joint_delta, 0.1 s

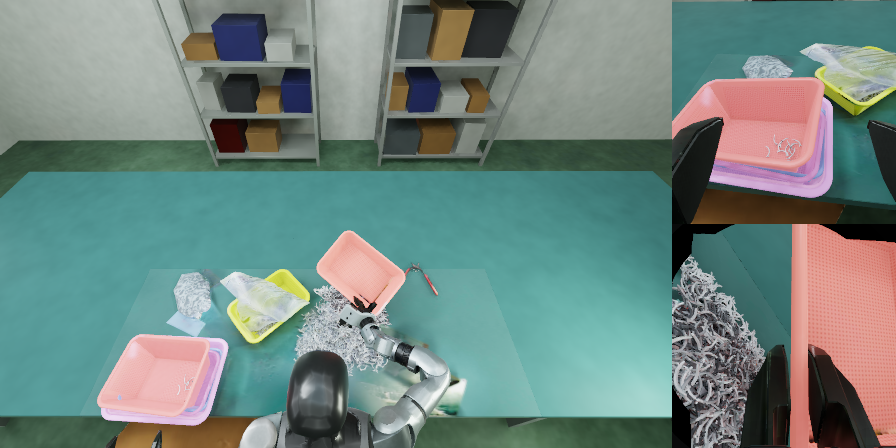R joints -74 -56 73 -11 44 26 -26, 399 -67 140, 88 36 -32, 47 -56 68, 9. L joints 76 22 97 4 -76 21 -81, -27 397 319, 95 16 -27, 15 -99 -6, 82. Camera -75 -26 1082, 66 3 -75, 4 -100 0

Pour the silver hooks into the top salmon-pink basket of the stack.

R570383447422649466462491
